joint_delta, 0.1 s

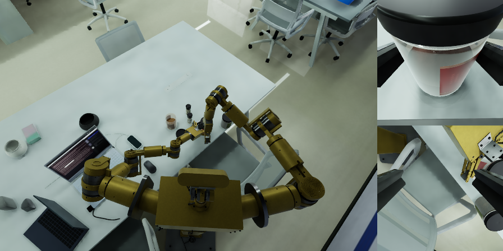R joints -8 100 45 -42 47 113 -41, 405 -45 229, 0 0 -100, 99 11 0, 90. L joints 46 91 -11 -57 12 36 -72, 581 -66 57, 66 -55 -51, -63 -77 1, 83. Camera -179 43 1423, 48 2 -88, 5 -100 1

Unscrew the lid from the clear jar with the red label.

R500500500500500500500501 L514467498394489561530459
